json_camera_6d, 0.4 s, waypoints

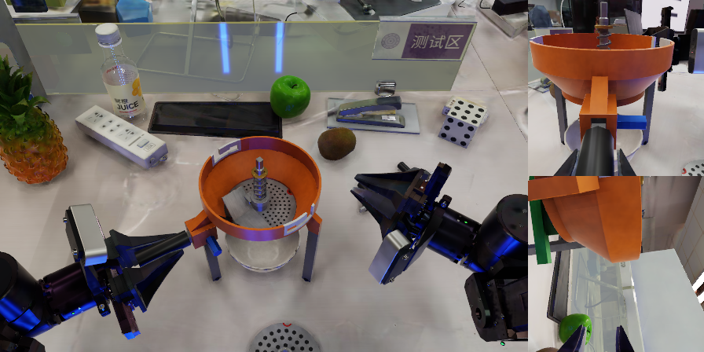R 132 15 586, -82 -47 33, 14 -72 -68, 18. L -116 89 552, 88 -39 28, 48 67 -56, 20. Camera 604, 0 -65 -76
{"right": {"position": [0.132, 0.015, 0.586], "rotation": [-0.553, 0.512, -0.657, 0.140, -0.721, -0.679], "gripper": 0.018}, "left": {"position": [-0.116, 0.089, 0.552], "rotation": [-0.028, -0.631, -0.775, 0.480, 0.671, -0.564], "gripper": 0.020}}

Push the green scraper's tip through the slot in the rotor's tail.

{"right": {"position": [0.165, -0.019, 0.567], "rotation": [-0.676, 0.175, -0.716, 0.432, -0.693, -0.577], "gripper": 0.018}, "left": {"position": [-0.116, 0.089, 0.552], "rotation": [-0.028, -0.631, -0.775, 0.480, 0.671, -0.564], "gripper": 0.000}}
